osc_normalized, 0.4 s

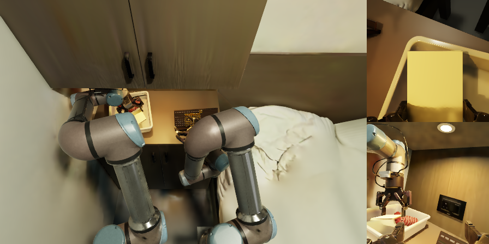R 551 -58 175, 79 61 -3, 61 -77 19, 88. L 674 207 74, -4 -29 -96, -49 84 -23, 79. Camera -87 -41 1088, 57 -2 -82, -2 -100 2

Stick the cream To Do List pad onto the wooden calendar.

[-0.075, 0.010, 0.032, 0.215, -0.064, 0.000, -1.00, -0.317, -0.478, 0.095, -0.426, 0.338, 0.080, 0.12]
